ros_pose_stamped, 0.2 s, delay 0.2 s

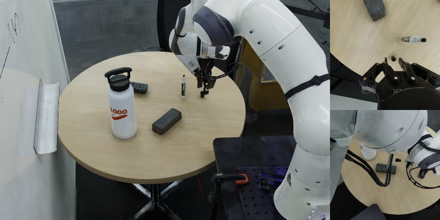R 603 185 49, -2 1 -100, 92 38 -2, 46. Camera -588 398 1010, 74 -4 -67, -6 -100 -1
pose: {position: {x: 0.6029, y: 0.1845, z: 0.0490}, orientation: {x: -0.557, y: -0.831, z: 0.004, w: 0.010}}
gripper: {position: 0.0458}

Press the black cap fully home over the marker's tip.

pose: {position: {x: 0.6089, y: 0.1831, z: 0.0198}, orientation: {x: -0.551, y: -0.834, z: 0.002, w: 0.000}}
gripper: {position: 0.0459}
